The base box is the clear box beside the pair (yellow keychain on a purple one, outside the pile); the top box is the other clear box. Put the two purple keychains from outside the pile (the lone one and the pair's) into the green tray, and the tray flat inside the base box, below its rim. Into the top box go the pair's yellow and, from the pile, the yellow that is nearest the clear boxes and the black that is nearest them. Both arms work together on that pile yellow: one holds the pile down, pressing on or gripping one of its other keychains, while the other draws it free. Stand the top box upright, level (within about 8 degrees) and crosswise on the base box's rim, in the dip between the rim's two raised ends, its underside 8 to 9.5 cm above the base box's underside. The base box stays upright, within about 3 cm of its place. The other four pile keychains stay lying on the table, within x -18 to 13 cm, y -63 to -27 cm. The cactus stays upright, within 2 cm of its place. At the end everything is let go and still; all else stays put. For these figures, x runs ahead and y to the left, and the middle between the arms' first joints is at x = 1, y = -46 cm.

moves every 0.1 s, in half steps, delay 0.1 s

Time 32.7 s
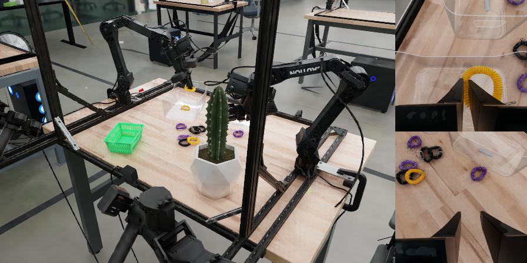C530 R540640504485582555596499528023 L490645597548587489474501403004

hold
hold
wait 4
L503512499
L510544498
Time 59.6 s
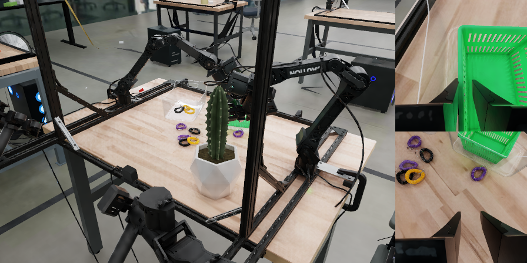C530 R540640504485582555596499528024 L546663579554582483473498404015

hold
hold
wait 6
R488504507 L495472502
R475508515 L490442502
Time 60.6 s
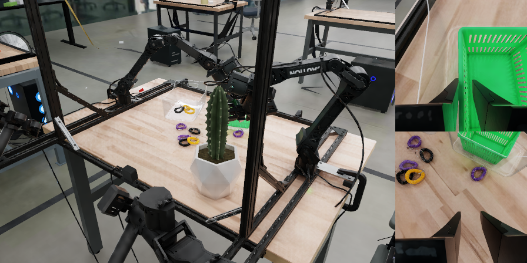C530 R539640504485582555596498528024 L545662579554582483473498404015

R470510521 L489424504
R467512524 L480430506
R463514527 L471432506
R471510520 L475452506
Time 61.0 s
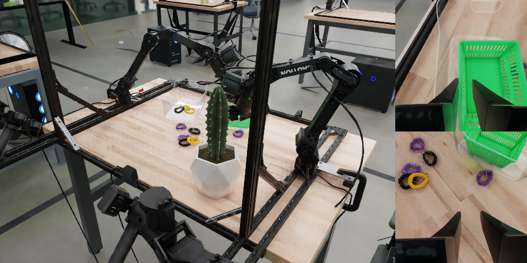C530 R532643509485582555596498528024 L542647580554582483473498404015

R468512521 L468468507
R461516526 L457480511
R456518532500502500500 L448490511
R454516532 L445500509
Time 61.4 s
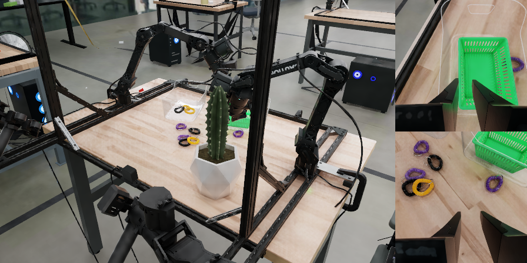C530 R525646514486582555596498528024 L534642582554582483473498404015

R455518530 L445506509499500502506
R454516532 L445506509499500502506
R456518532 L447506510500500500505
R456516532 L445508509
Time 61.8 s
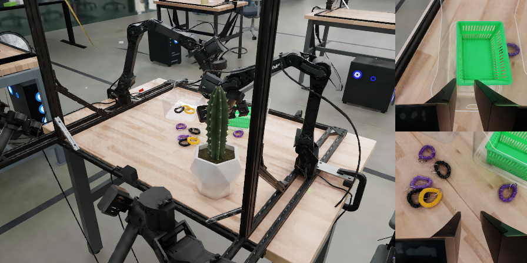C530 R516649520486582555596498527024 L523643584554583483473498404020

R457516531501502503500 L445506509
R454516532 L444506511
R455518530 L447506510
R456518532 L447508510
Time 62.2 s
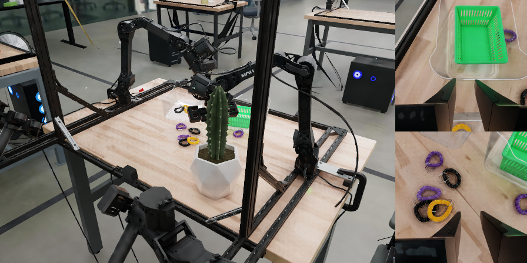C530 R507653526486582555596499527024 L512644586554582483473498404021

R456518532 L446506512500502500506
R454516532 L444508511500502500506
R454516532 L445508509500500500505
R456516532 L445508509
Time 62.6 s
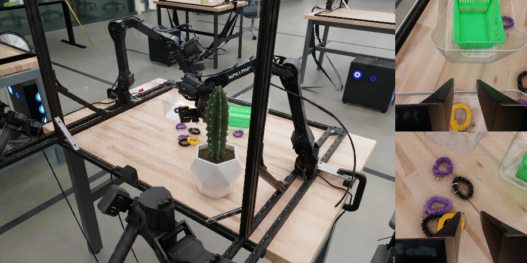C530 R498657532486582555596499527024 L501646589554582483472498404027

R456516532 L447506510
R455516530 L444508511
R455516530 L444508511502502501500
R457518531 L444508511
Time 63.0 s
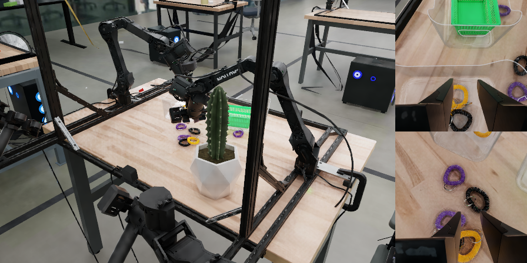C530 R489661538486582555596499527024 L490647590554582483472498404028

R460516530 L449506509500500500506
R467514524 L458506509500500500506
R473510520 L466504506
R484504510 L481502502
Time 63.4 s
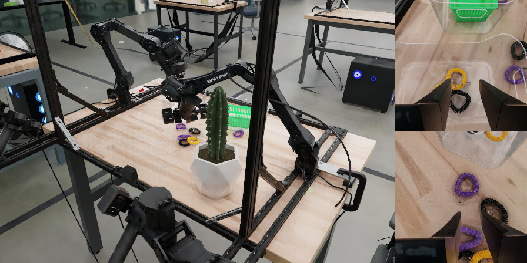C530 R482664543486582555596499527024 L481648592554582483472499404033

R487504509 L493500501
R487506509
R487506509
R489504508
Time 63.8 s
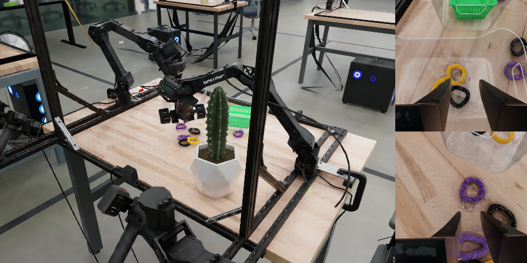C530 R479665545486582555596499527024 L480648592554582483472499404033

R490504507
R493504506
R493504506500502500500
R491502505
